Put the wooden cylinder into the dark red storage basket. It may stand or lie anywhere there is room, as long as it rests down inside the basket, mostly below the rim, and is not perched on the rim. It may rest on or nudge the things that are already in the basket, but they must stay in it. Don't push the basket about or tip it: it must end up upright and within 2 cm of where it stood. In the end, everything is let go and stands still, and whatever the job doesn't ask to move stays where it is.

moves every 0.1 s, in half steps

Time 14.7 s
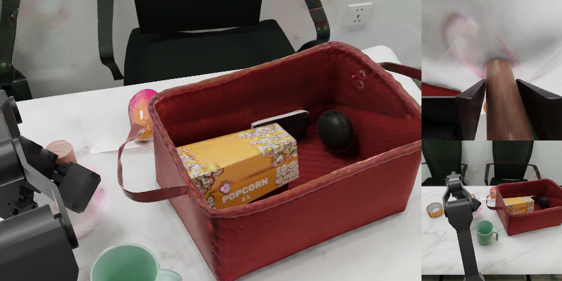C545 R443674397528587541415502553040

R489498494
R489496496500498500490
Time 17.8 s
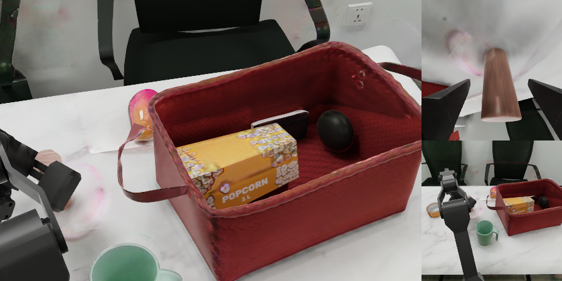C545 R437666394526587543418497557084

R503448505511534518500
R502462502511534518500
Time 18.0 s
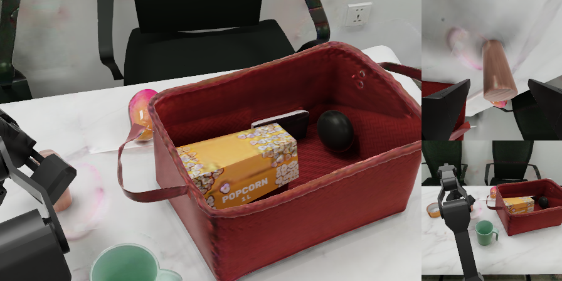C545 R438661395526586543426489566084

R502484500517560531500
R500494500525586545500
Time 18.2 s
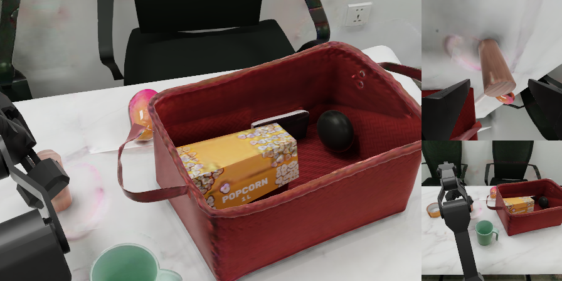C545 R438660395526587543445477580084

R500500500528598550500
R500502500528598550500
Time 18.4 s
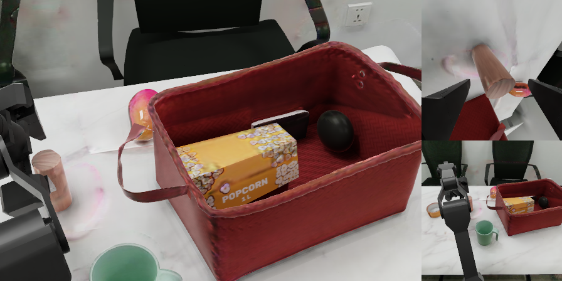C545 R438660395526587543481461590084

R500500500528598550500
R502500502529598552500
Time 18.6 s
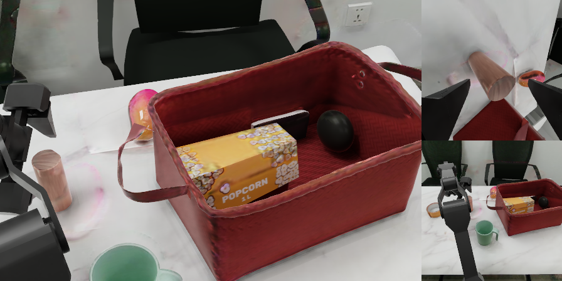C545 R437660395526587543519452586084

R500500500529598552500
R500500500528598550500
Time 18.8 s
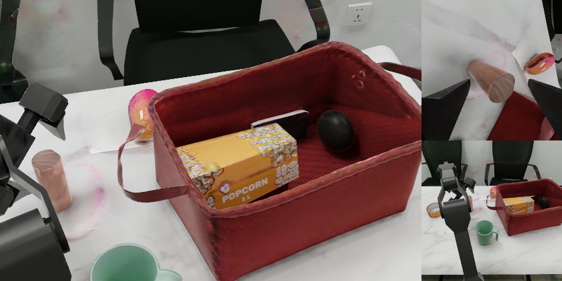C545 R437660395526587543554450568084

R500498500528598550500
R500500500527598552500
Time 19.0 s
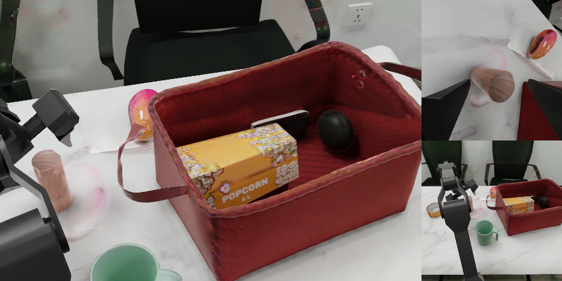C545 R437660395526587542581456539084

R502500500529598552500
R500500500530598550500
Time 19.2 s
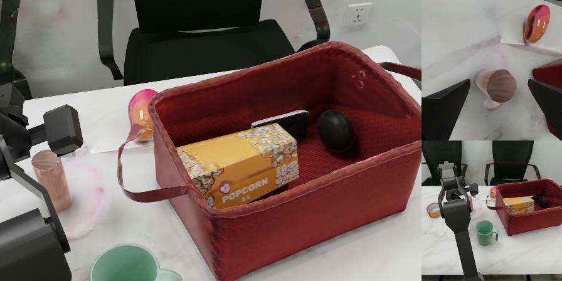C545 R438660395526587542595469504084

R498498502525558541500
R498498502525520531500
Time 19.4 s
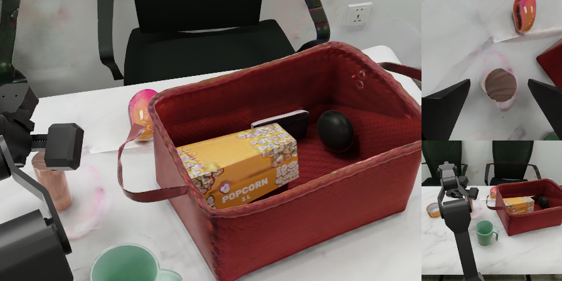C545 R437660395523586546597482485084

R498500502524498525500
R498500502524500527500
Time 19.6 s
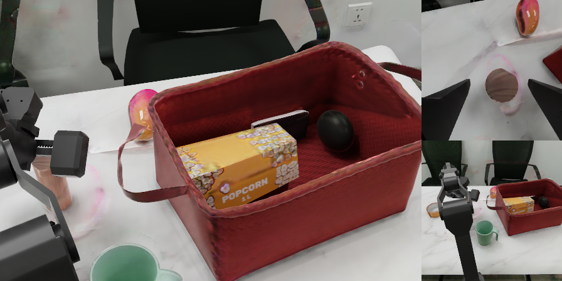C545 R437660395515583553598492484084

R500500502515500517500
R500500500505500505500
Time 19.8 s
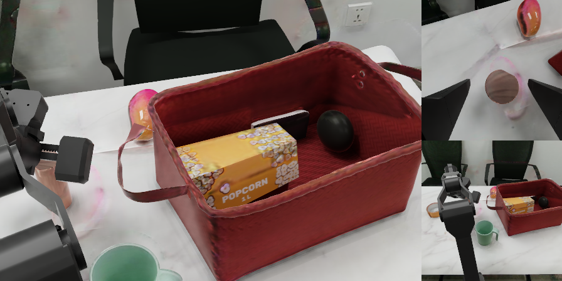C545 R437660395511581557599498483084

hold
hold
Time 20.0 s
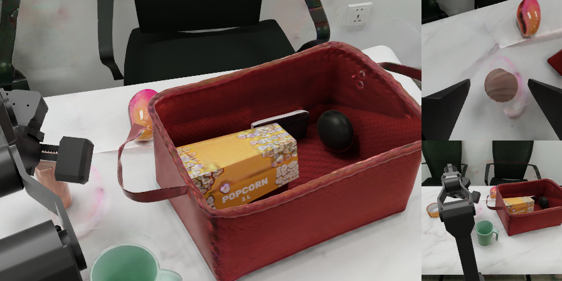C545 R437660395511582557599498484084

hold
hold
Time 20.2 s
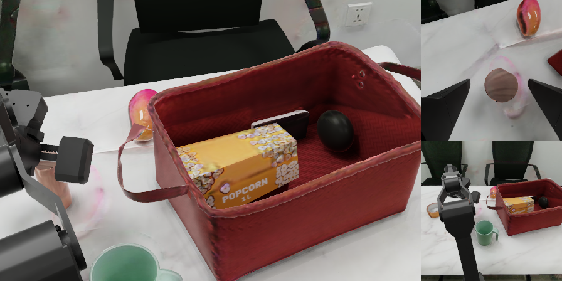C545 R437660395511582557599498484084

R502502500500500500478
R502506500500500500478
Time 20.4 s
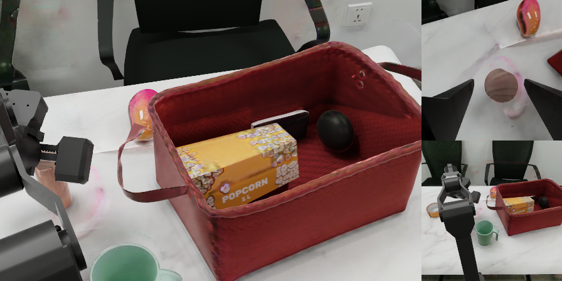C545 R437660395511582557599498484063

R502506500500500500489
R502506500500500500509
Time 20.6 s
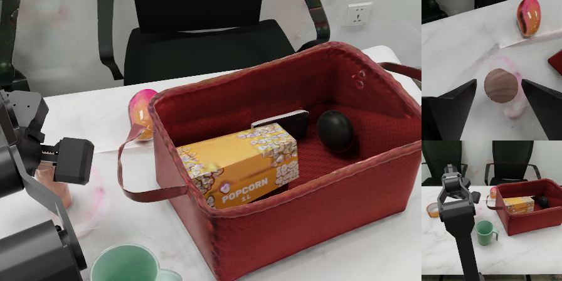C545 R437661395511581557599498484063

R500506500500500500460
R500502500500500500460
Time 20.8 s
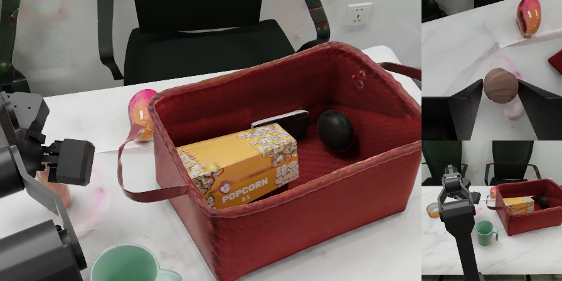C545 R437661395511581557599498484043

R500500500500500500460
R500500498500500500462
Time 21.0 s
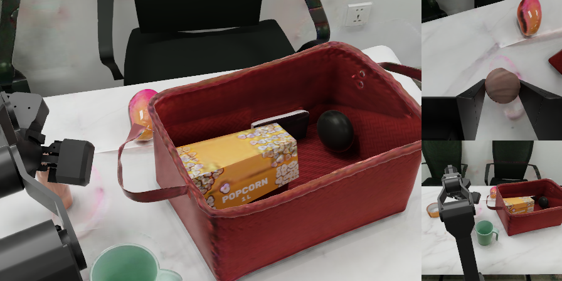C545 R437661395511581557599498484039

R502500500500500500462
R500500500500500500462
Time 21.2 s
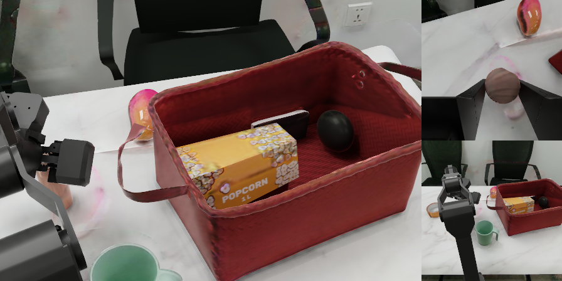C545 R437661395511581557599498484039

R500478500
R500456500
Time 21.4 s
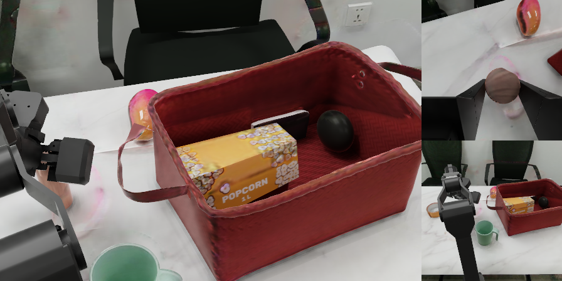C545 R437659395511582556599497484039

R500424500502492500490
R502402500504484501490
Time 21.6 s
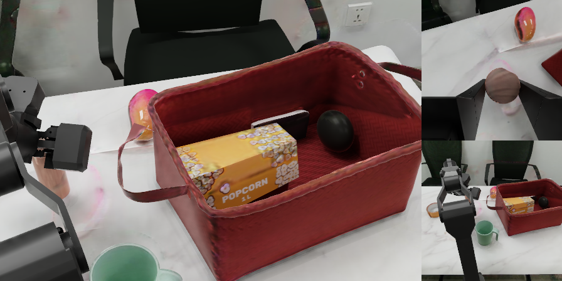C545 R438651395510581557599498487039

R504390503508474499490
R506390503508468499490
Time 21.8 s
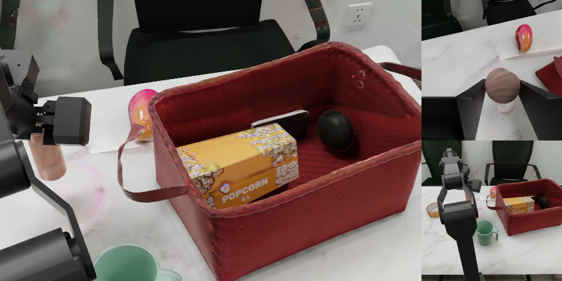C545 R438640395504580560600498496039

R508394501510464502490
R510396500510464502490
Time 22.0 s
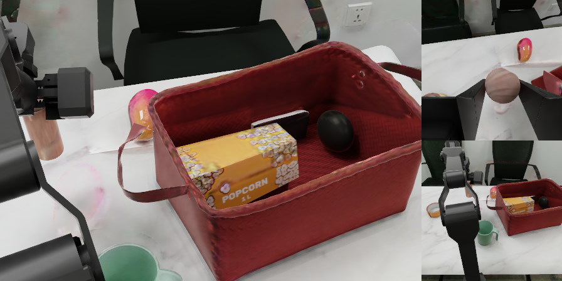C545 R439630396496578562600499509039

R518394501510466502490
R524392502508468501490
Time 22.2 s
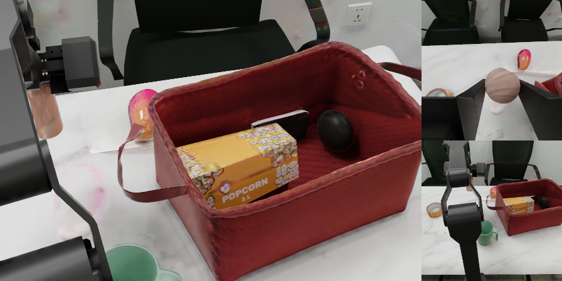C545 R441619396488576563598499520039

R534402502506478501490
R538418501504486501490
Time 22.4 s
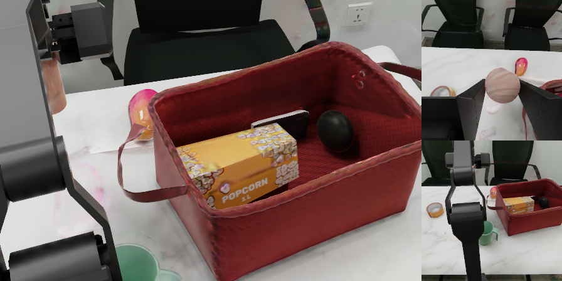C545 R445610397483575564596499527039

R524460502
R506486501
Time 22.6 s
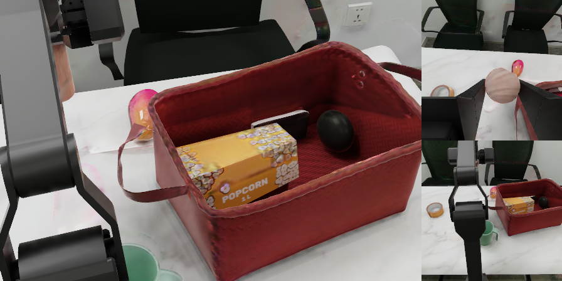C545 R447606397482575564596499528039

R496502501
hold
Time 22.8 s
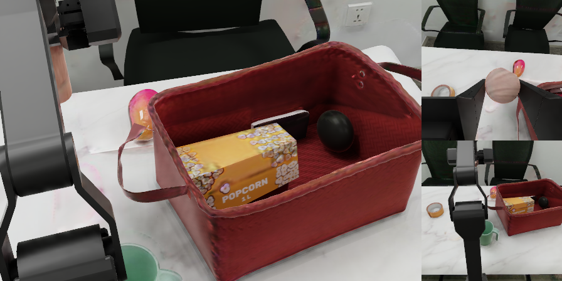C545 R446607397481575563596499529039

hold
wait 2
R534504514500514500490
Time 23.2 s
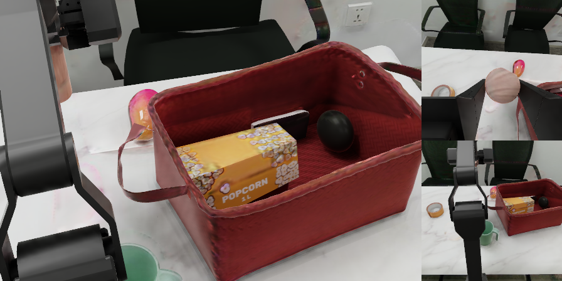C545 R447607397482575564596499528039

R623514542500548500490
R734526564502588498490
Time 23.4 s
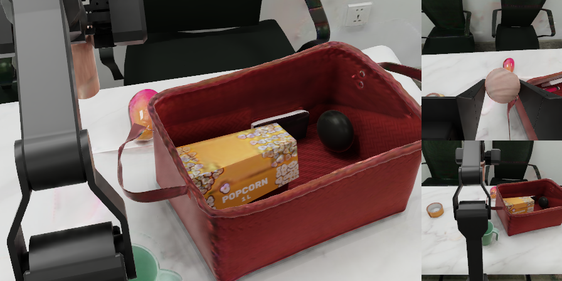C545 R462608402496575566600499508039

R816530552505616497490
R703520522502574498490
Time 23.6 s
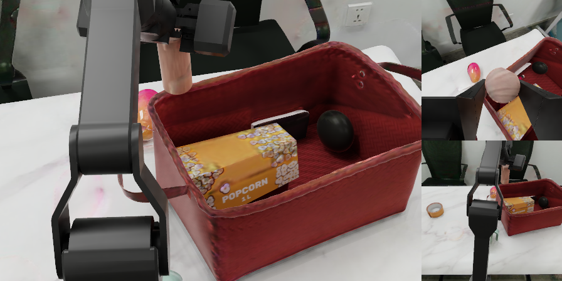C545 R493611407522574564595497470039

R696516494506570499490
R709516476509576497490
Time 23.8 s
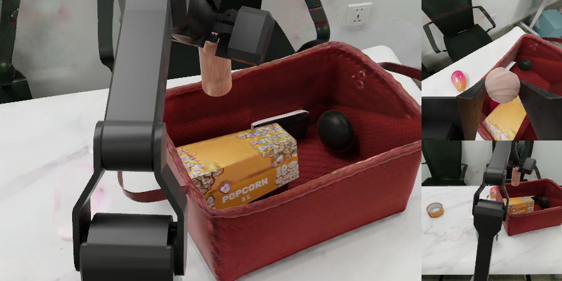C545 R509613406535572560587498451039

R701516469509572497490
R587508481503532496490
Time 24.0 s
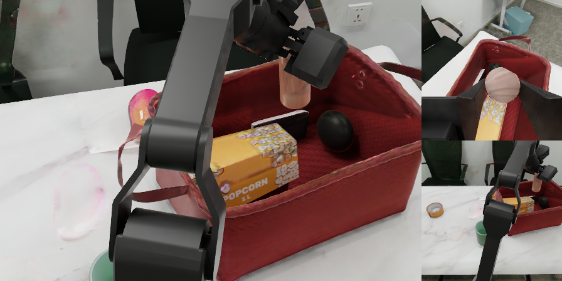C545 R528614403550570551573498431039

R504502499
R496498501
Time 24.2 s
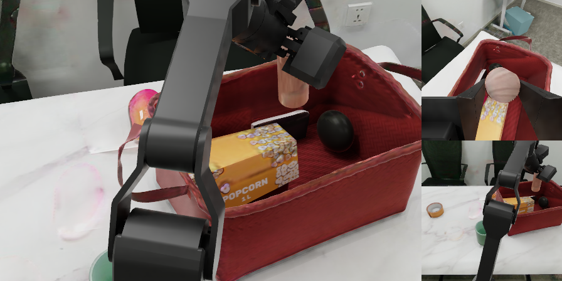C545 R527614403550570551573498432039

hold
hold
